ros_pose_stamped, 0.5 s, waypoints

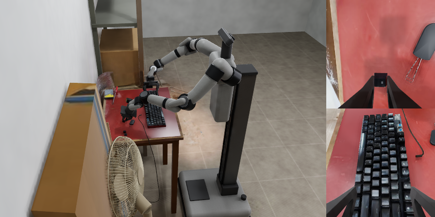R 396 -276 103, -3 77 -63, 100 4 0, 69. L 591 -48 68, 38 -24 -89, -92 -4 -39, 16. Camera 509 1584 1260, -8 -82 -56, -99 10 0
right_pose: {position: {x: 0.3961, y: -0.2757, z: 0.1026}, orientation: {x: -0.628, y: -0.650, z: -0.296, w: 0.308}}
right_gripper: {position: 0.0691}
left_pose: {position: {x: 0.5907, y: -0.0482, z: 0.0684}, orientation: {x: -0.683, y: 0.692, z: -0.227, w: 0.052}}
left_gripper: {position: 0.0163}

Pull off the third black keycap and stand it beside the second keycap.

right_pose: {position: {x: 0.3941, y: -0.2827, z: 0.1029}, orientation: {x: -0.633, y: -0.648, z: -0.293, w: 0.306}}
right_gripper: {position: 0.0699}
left_pose: {position: {x: 0.5948, y: -0.0391, z: 0.0365}, orientation: {x: -0.694, y: 0.694, z: -0.190, w: 0.013}}
left_gripper: {position: 0.0000}
